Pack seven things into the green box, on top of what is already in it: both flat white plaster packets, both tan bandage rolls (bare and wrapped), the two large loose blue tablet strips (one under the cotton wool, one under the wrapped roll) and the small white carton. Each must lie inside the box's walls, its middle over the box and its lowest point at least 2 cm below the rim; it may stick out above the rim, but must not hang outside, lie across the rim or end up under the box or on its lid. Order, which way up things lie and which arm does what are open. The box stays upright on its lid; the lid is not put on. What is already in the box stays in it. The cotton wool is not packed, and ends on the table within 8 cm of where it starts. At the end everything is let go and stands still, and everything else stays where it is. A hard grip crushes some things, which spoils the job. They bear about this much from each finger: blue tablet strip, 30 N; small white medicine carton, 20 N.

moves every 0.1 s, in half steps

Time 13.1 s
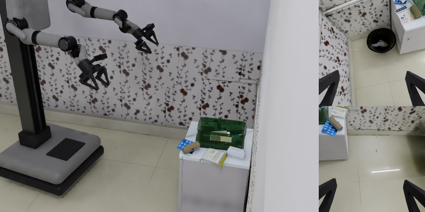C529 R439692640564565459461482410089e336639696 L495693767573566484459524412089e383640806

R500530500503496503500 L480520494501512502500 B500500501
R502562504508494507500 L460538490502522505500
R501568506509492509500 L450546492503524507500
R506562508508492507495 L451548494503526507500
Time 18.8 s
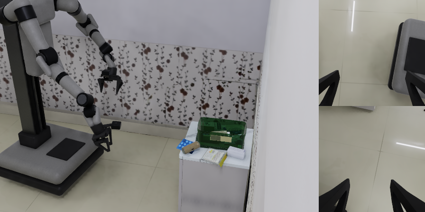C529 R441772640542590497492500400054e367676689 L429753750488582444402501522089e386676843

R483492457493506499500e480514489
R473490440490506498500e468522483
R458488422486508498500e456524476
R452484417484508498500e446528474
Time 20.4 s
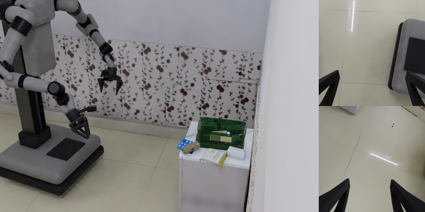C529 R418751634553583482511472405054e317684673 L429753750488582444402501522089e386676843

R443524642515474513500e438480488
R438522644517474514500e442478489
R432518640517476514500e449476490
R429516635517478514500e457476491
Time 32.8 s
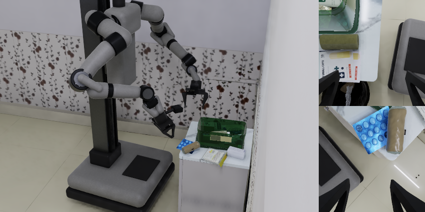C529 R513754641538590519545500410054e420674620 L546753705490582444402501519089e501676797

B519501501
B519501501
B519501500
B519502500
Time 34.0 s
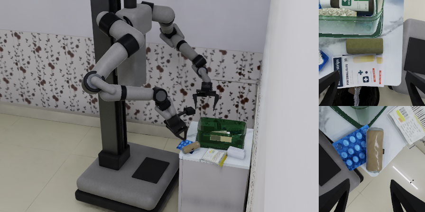C529 R527754636538590519545500411054e433674615 L560753700490582444402501519089e513676792

hold
hold
hold
hold
R518520506 L501512493
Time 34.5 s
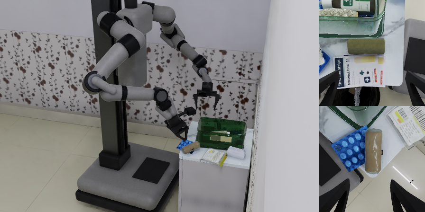C529 R527755636538591519545500411054e435675616 L560754700490582444402501519089e514676791

R538540513502498499500 L502522484
R547554515 L501524480
R551552513 L502518478498500501500
R535534511 L505510485
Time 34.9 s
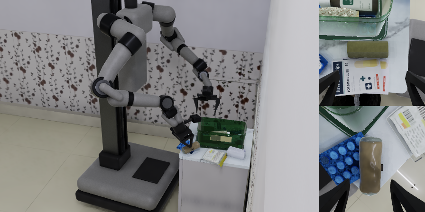C529 R534766638537591519545500411054e441683620 L561758697490582444402500518089e514680788

R522526512 L504512488
R521528509 L504516488
R516530508 L500518485
R512522512 L499516483498500501500
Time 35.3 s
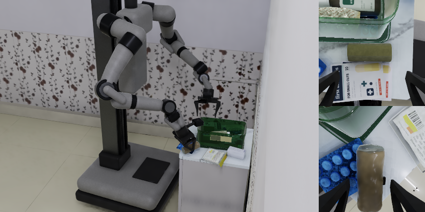C529 R537771640538591519545500411054e444686623 L561761695490582444402500518089e514682785

R512512508 L503514486
R509508505 L502512488
R507504506500498500495 L500510489
R504504505500498500495 L500508489
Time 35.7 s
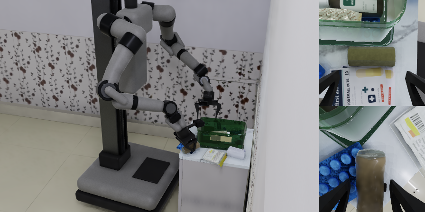C529 R538772640538590519545500411051e445687624 L562763693490582443401500517089e514684782

R501502502500498500492 L501508491
R501502502500498500492 L500508494
R501502502500498500492 L500506494
R501502502502498499492 L498506496
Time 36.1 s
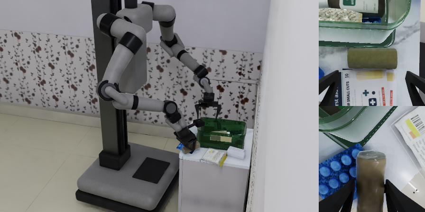C529 R538772640538590520546500411039e446687624 L562765692490582443401500517089e514685781

R500502500502500499492 L498502496
R499502498500500500492
R499490498500500500492
R500480494500500500492
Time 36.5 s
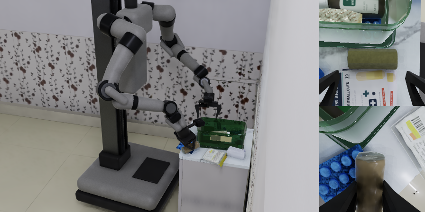C529 R538771641538590520546500411029e446687624 L562765692490582443401500517089e514685781

R510456494501510502494
R524438490501518502495
R525454492499514498500
R526456494499514498500
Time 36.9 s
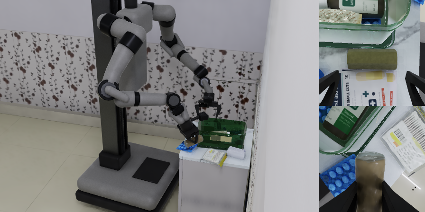C529 R541762639538591517539501408028e446687623 L562765691490582443402500518089e514685781

R526454494498518501506
R532446498499518498500
R523466499501512497500
R516474496499510498500
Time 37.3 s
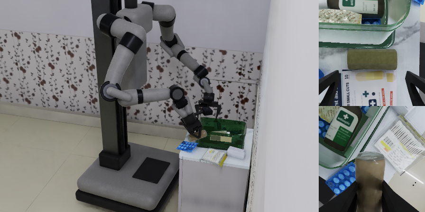C529 R545755639539591513530501405028e449689626 L562765691490582443402500518089e514685781

R513474495498510501500
R516470498499510498500
R516474498499508498500
R511480495500508500500
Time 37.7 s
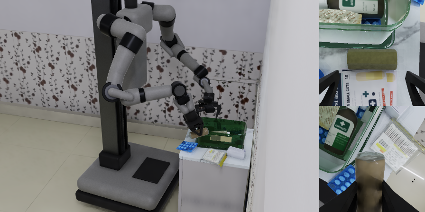C529 R547751638539591511524501403028e450690627 L562765691490582443402500518089e514685781

R510484498500506500500
R512482497499506498500e511498495
R512482497499506498500e510496494
R508482494497506499500
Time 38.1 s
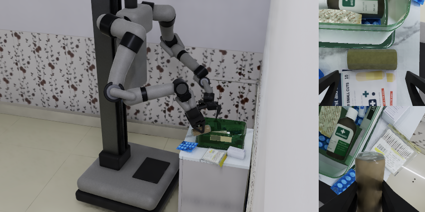C529 R549747638540591509521501402028e452690627 L562765691490582443402500518089e514685781

R502492495
R501496497
R501498497
hold
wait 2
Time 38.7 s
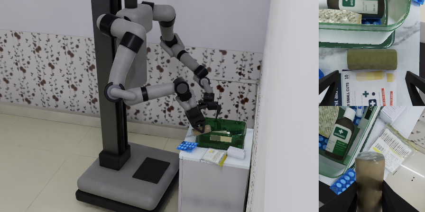C529 R549747638540591508520500402028e453691627 L562765691490582443402500518089e514685781

hold
hold
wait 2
R527498513500506500500 L499516492
R556494525498512501500 L498528484
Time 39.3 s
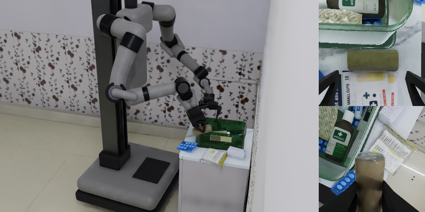C529 R552747639540591507516500401028e456692630 L562766691490582444402500518089e514686780

R564492530498512501500 L496530480
R568488528497512499500 L498524479
R567492526496514500500 L501524482
R562492530497510499500 L500522485
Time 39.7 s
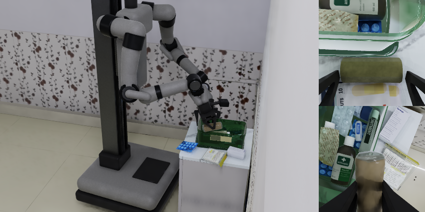C529 R564745645540592502507499400028e469696640 L561772687489582444402500518089e514689775

R564490534497510499500 L499518487
R567492526496514500500 L502514488
R562492529497512499500 L503510492
R562504529497510499500 L502510495
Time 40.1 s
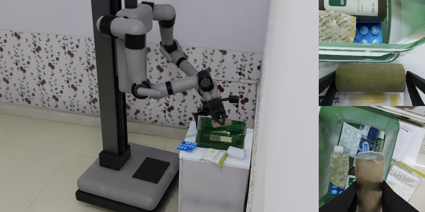C529 R576744651539592497498498400028e481696651 L560774685489582443402500518089e513691773

R564520523496510500500 L503510497
R546518518497508499500e542494550 L503506497
R532530510e524498538 L502504499499498498495
R527554513 L503504501499498498495
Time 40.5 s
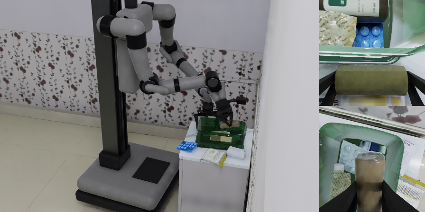C529 R585749653540591493493495400028e489695658 L560775684490582443402500518086e513691772

R512550512 L503504501499500498492
R507540501 L503504501500500500492
R517542499 L502504504502498499492
R510550504e512498519 L503492507502498499492
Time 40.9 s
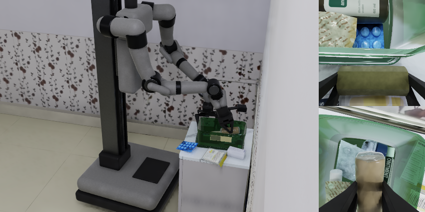C529 R586759654539592493493495400028e492693660 L561774684490581443402501518078e513691772

R503544503e508500518 L504480509502498499492
R502524506502498499514 L514458514506500498495
R503510507502498499514 L524444521513500495495
R505500502499498498509 L522452517511500495506
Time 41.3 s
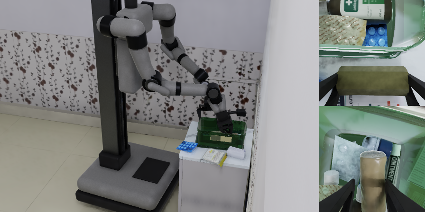C529 R586764655538592494494496400040e492694662 L564766686494584447402503517078e515688776

R504500500 L527450513510500494500
L525448520516500496500
R504500498 L524448516515502494500
R503474501 L537432515515500489500
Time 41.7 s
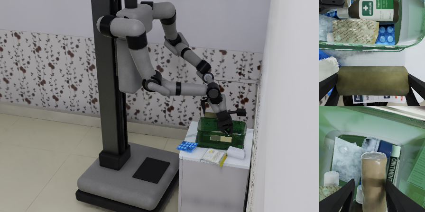C529 R586763655539592493494495400041e492694662 L569755688497589455402506517078e520682778

R502446499e494506507 L539426525520500490500
R495430489505500496500e480514498 L528450516512502493500
R485438480511502491500 L518480508505500496500
R477466481508502494500 L496506506
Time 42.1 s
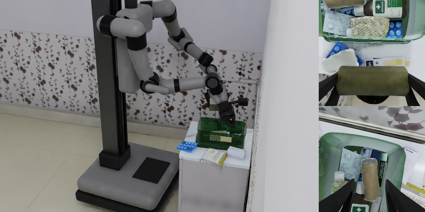C529 R587748651545589496493499400041e488696661 L574746690502592460402509518078e525678779

R462498466514504492508 L494508507
R457510453524506484508 L494506507
R462514449516506487505 L496506506
R463514457517506489506 L496506506
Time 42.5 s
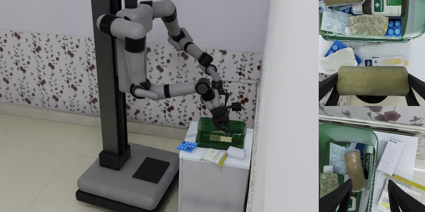C529 R580748642553585504489512401048e478700656 L574747690501592461402509518078e525678779

R468502459525506481506 L497504503
R470502454517506484500 L499504503
R465510456515504485506
R467506462524504479506
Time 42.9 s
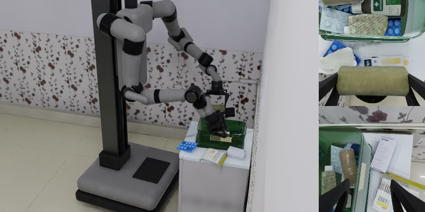C529 R575748634564575514488528405055e469703654 L573747691501592461402508518078e525678779

R469506457515506485500
R475518456518506486507
R489518463527504476506
R510538466517506484500
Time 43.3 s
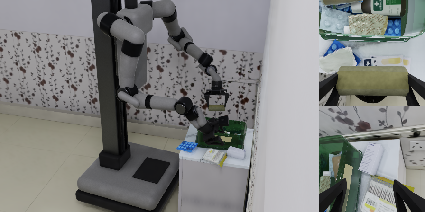C529 R572750622575564518487541410062e464704653 L573747691501592461402508518078e525678779

R531554502509502496500
R549544525507498497500
R542512513
R532508504
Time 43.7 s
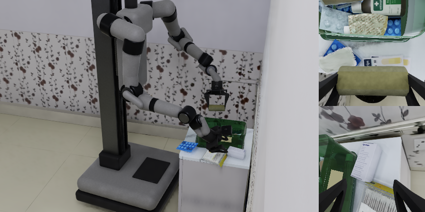C529 R578759624576562520488545411062e470702653 L573747691501592461402508518078e525678779

R528518510
R526522515
R524514512
R520510507
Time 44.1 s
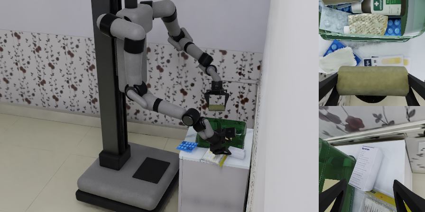C529 R582762625576562521488545412062e474701653 L573747691501592461402508518078e525678779

R518508506
R514510507
R514510507
R516508507
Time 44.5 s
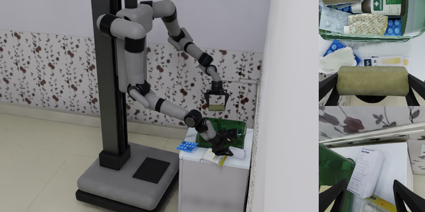C529 R585764626576562521488545412062e477700653 L573747691501592461402508518078e525678779

R513506505
R509504505
R503502503
R502502504
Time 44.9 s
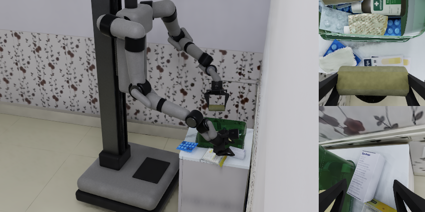C529 R586765626576562521488545412062e478699653 L573747691501592461402508518078e525678779

hold
hold
hold
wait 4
R513510501 L510498472503500497500
